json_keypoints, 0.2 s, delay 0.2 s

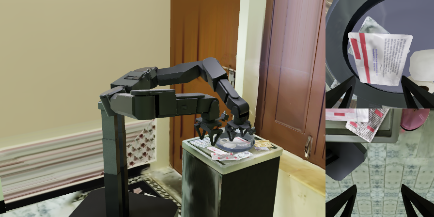R 548 -234 130, 0 0 -100, 77 -64 0, 73. L 643 60 29, -7 19 -98, -64 -76 -11, 73. Base. Camera 795 -1678 804, -28 90 -34, 95 30 0
{"right": {"points": [547.8, -234.7, 249.7, 512.4, -204.6, 129.8, 583.3, -263.9, 129.6]}, "left": {"points": [651.2, 37.7, 147.0, 613.7, 24.9, 24.5, 672.8, 96.0, 34.3]}, "base": [0.0, 0.0, 0.000]}

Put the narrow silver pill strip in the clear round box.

{"right": {"points": [547.7, -234.8, 249.7, 512.3, -204.5, 129.8, 583.6, -264.1, 129.7]}, "left": {"points": [633.3, 32.3, 217.6, 607.7, 7.6, 94.1, 657.4, 84.8, 102.8]}, "base": [-0.1, 0.0, 0.000]}
